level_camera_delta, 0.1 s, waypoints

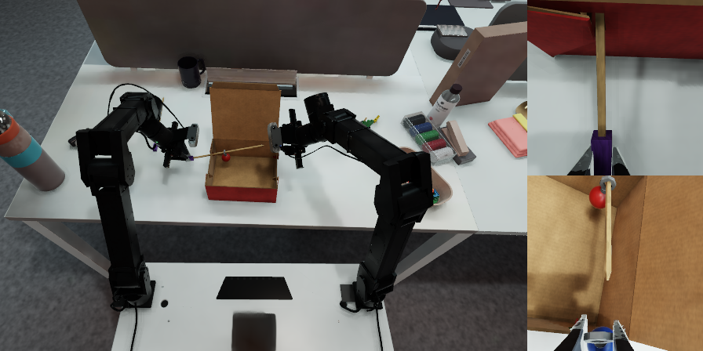R 58 735 582, -66 70 25, -13 -44 89, 18. L -223 815 589, 50 87 -1, -1 -1 -100, 11. Camera 871, 2 84 54, 100 -3 0

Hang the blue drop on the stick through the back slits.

R490500501501501500494 L500499500500500501489
